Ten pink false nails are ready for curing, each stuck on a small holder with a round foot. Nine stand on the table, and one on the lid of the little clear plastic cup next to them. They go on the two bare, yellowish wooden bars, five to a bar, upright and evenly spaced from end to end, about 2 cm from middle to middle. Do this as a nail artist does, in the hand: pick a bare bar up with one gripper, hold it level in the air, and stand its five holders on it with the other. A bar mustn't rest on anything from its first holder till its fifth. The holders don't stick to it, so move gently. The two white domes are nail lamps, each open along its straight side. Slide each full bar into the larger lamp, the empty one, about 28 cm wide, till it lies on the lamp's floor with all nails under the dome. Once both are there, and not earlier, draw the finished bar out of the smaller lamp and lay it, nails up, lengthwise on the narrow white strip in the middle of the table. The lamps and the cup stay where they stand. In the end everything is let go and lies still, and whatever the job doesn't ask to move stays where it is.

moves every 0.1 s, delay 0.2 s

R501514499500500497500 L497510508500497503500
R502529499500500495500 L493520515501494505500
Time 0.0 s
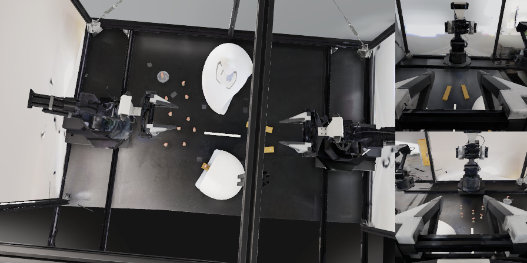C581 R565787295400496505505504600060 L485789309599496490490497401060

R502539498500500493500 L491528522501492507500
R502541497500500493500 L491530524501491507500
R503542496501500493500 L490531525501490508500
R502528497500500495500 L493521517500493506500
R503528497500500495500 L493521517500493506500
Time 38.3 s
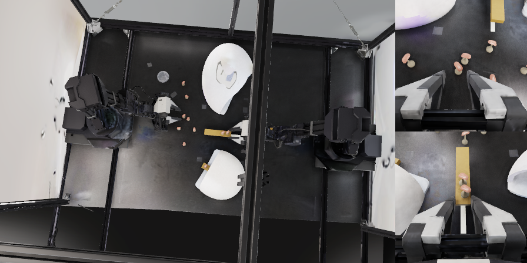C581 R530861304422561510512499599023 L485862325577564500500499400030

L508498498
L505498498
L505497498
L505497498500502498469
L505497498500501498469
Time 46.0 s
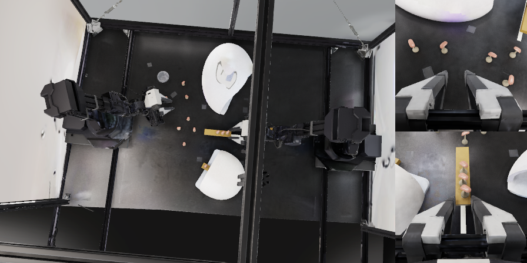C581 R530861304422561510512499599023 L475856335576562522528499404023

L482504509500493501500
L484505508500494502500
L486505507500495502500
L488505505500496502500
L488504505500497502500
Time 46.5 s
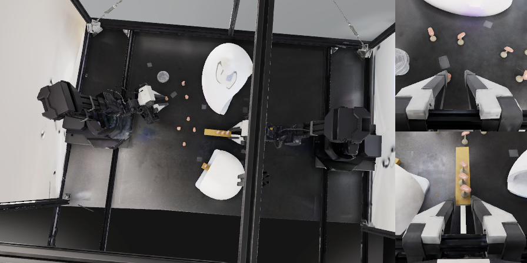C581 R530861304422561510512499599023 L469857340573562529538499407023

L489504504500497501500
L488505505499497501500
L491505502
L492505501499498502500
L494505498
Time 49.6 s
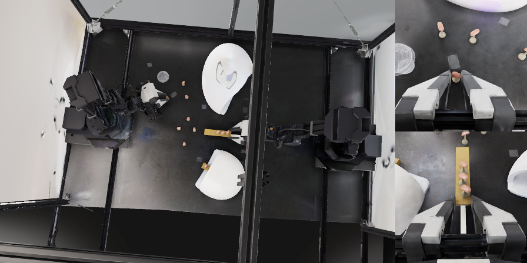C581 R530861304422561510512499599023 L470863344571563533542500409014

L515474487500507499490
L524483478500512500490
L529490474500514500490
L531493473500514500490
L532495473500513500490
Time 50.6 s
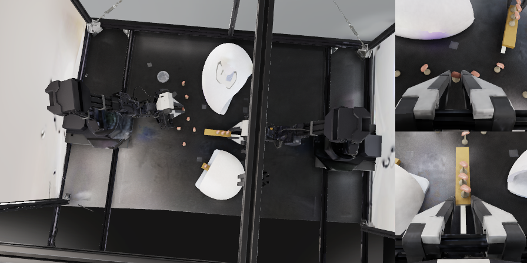C581 R530861304422561510512499599023 L488854329577563513517500401014

L523498480500508500490
L523498481500507499490
L527498478500507499490
L531498473500508500490
L523498478500506500490
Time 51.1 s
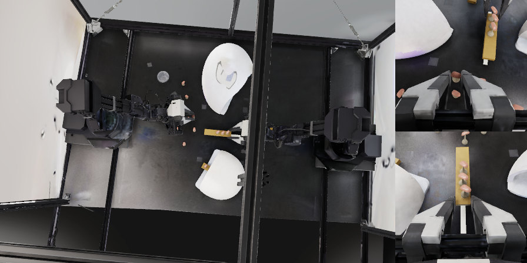C581 R530861304422561510512499599023 L499853321578563504505500400014

L520498483500504500490
L518497485500504499490
L517497486499503499490
L515497487499503499490
L513497489500503499490
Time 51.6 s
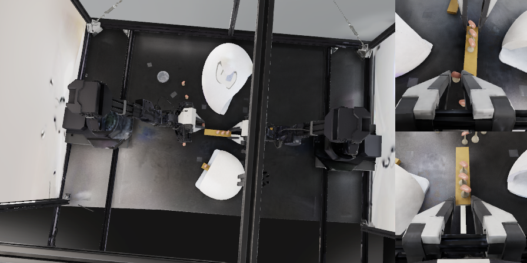C581 R530861304422561510512499599023 L508853313578563498497500400014

L511497491
L509497491
L509496492499502499490
L509497493
L509497493
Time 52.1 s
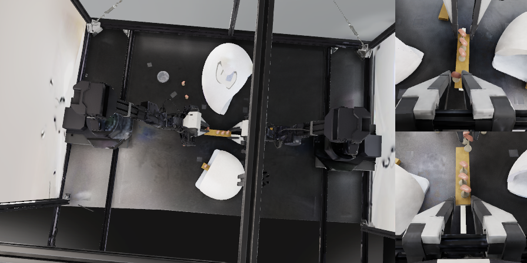C581 R530861304422561510512499599023 L512853309578563496494500400014

L507497495
L505497496
L503496498
L503496498
L503496498
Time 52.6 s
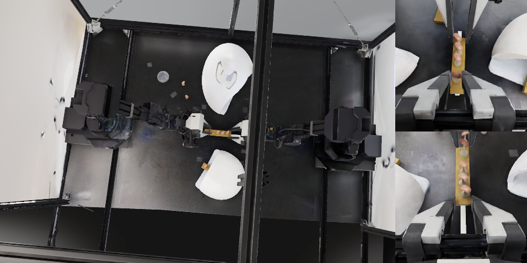C581 R530861304422561510512499599023 L514853308578563495493500400014

L502496498
L502497498
L502497499
L502497499
L501498500
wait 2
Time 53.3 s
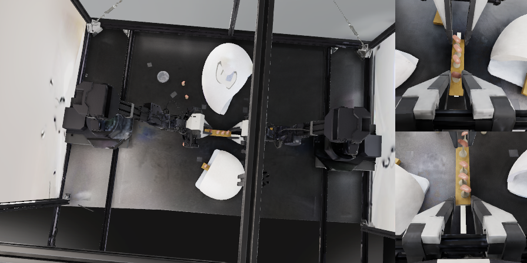C581 R530861304422561510512499599023 L515853307578563494493500400014

L503502500
L506504500
L505506500
L504508501
L501508501
L501506500
L501504501
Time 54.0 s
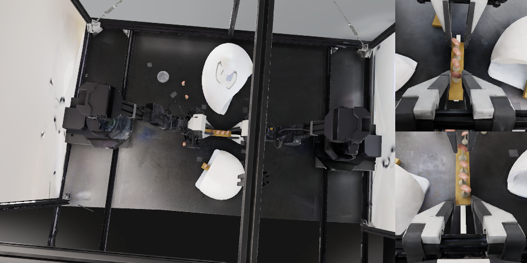C581 R530861304422561510512499599023 L517854307578562494492500400014

L500504501
L500504501500499501514
L499504501500500501512
L500503501500500501509
L500502501
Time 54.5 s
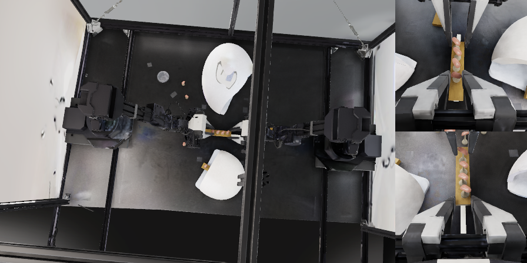C581 R530861304422561510512499599023 L517854307578562494493500400020

hold
hold
L491494501
L483488502
L469489504
L460494505
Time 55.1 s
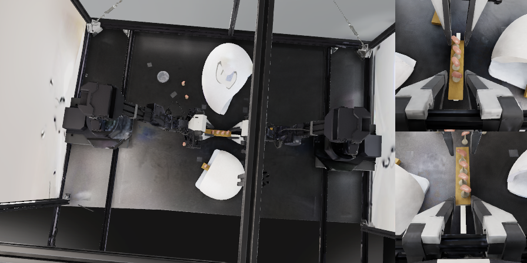C581 R530861304422561510512499599023 L516854307578563494493500400024

L470499504
L470503505
L464507506
L462508507
L461509508
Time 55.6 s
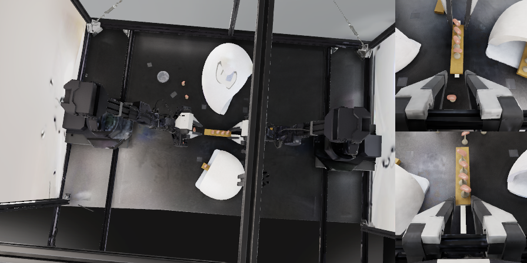C581 R530861304422561510512499599023 L504852308578563494492500400024

L460509508
L463509508
L473508507
L477507506
L478507506
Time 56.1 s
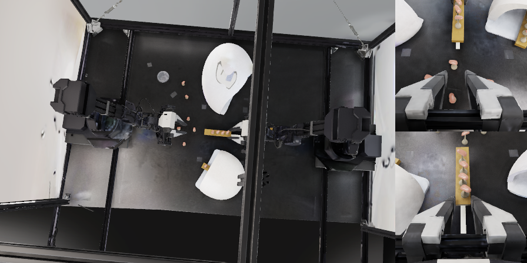C581 R530861304422561510512499599023 L489855310578562493492500400024

L478507505500498501500
L481507505
L483505504
L484506503
L485505503
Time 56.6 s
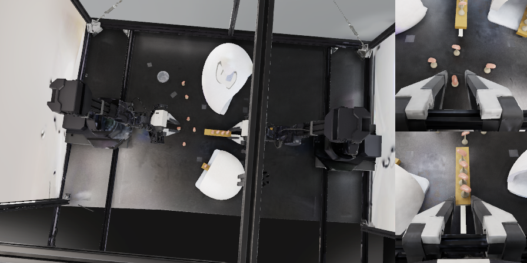C581 R530861304422561510512499599023 L483856311579562495494499400024

L485506503
L485506504
L488506503
L490505503
L492504503
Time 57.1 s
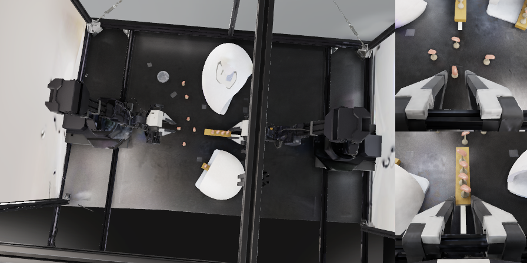C581 R530861304422561510512499599023 L479857312579561494493500400024

L492505503
L494505503
L493505503
L494504502
L497503501
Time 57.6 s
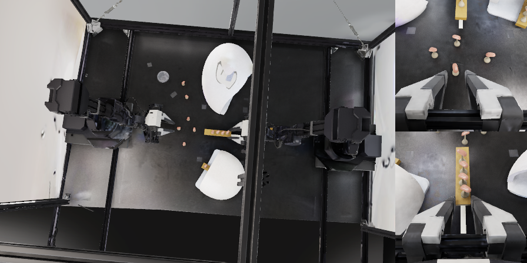C581 R530861304422561510512499599023 L478857312579562494493500400024

L498502501
hold
hold
hold
hold
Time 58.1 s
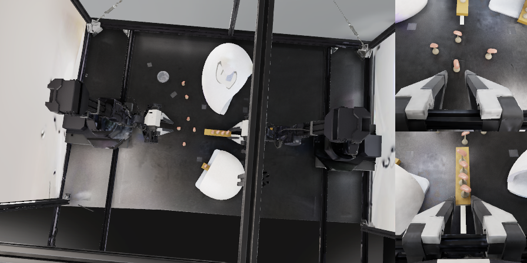C581 R530861304422561510512499599023 L477858312578562495494500400024

L506503499
L512507499
L517508498
L521507498500499498500
L518506499
L516504498
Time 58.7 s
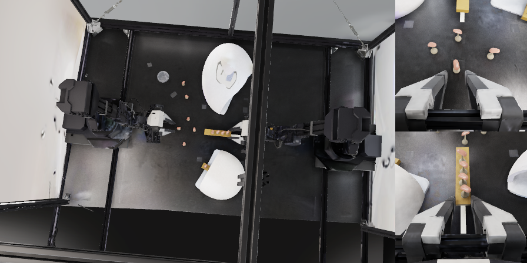C581 R530861304422561510512499599023 L479861312577564495494500400024

L512501497
L508499497
L506497497
L505497497
L505497497500501498475
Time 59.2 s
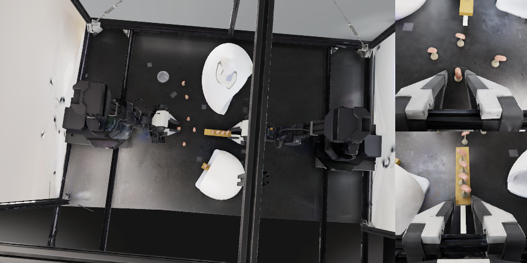C581 R530861304422561510512499599023 L482864313577563496496500400024

L505497497500501498475
L503498498500501499488
L502498499500501499492
L501499499500501500492
L501499499500500499492
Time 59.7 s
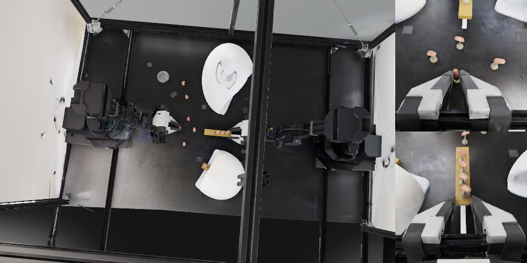C581 R530861304422561510512499599023 L483863312578563496495500400008

L501489500
L502479500
L515476497
L526478495500501501492
L524485495
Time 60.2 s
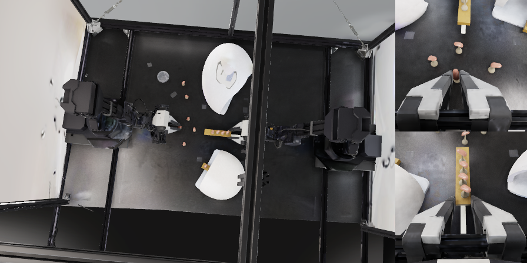C581 R530861304422561510512499599023 L485859312578562496495500400008

L529490495
L533493494
L533496493500501500492
L522498495
L518499496
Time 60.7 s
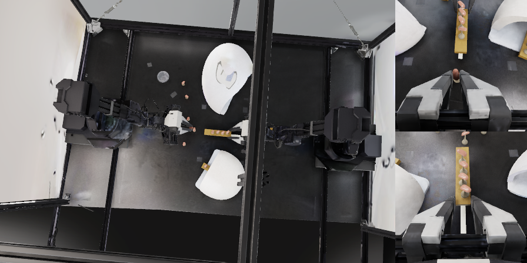C581 R530861304422561510512499599023 L497853310578562495494499400008

L517499496
L517498496
L515498497
L513498498
L511499498
